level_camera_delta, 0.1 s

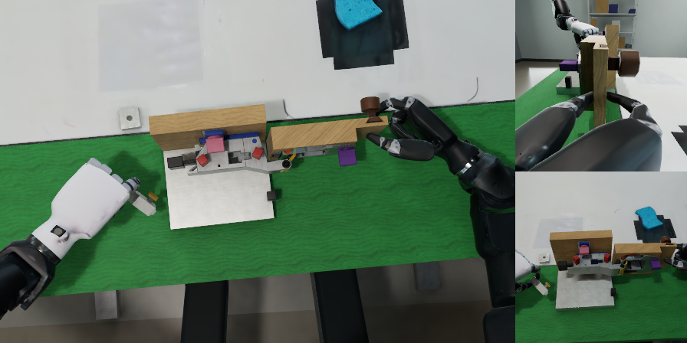R 178 1132 217, -99 0 -12, -12 -1 99, 13, tips 6 99 171, 8 132 184, -6 94 121, -25 98 124, -43 98 120. L -199 1131 112, 26 95 17, 65 -30 69, 16, tips 5 118 162, 5 160 167, 14 113 108, 34 116 106, 51 119 104. Camera 1218, 0 99 13, 100 0 0

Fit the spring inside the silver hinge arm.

R500500500500500500487t500500500i500499500l500500500 L514479501514514509484i500500500
